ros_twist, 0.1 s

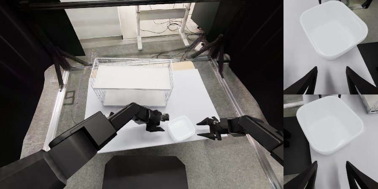R 399 -278 52, 11 72 -69, 99 -13 1, 52. L 419 -87 50, -9 -73 -68, -99 13 0, 51. Base. Camera 219 25 723, 50 1 -86, 1 -100 0

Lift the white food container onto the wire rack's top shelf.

right_twist: {linear: {x: -0.010, y: 0.009, z: -0.032}, angular: {x: 0.00, y: 0.00, z: 0.00}}
right_gripper: {position: 0.051}
left_twist: {linear: {x: 0.011, y: -0.012, z: -0.025}, angular: {x: 0.01, y: -0.01, z: -0.02}}
left_gripper: {position: 0.052}
cmd_vel: {linear: {x: 0.000, y: 0.000}, angular: {z: 0.00}}
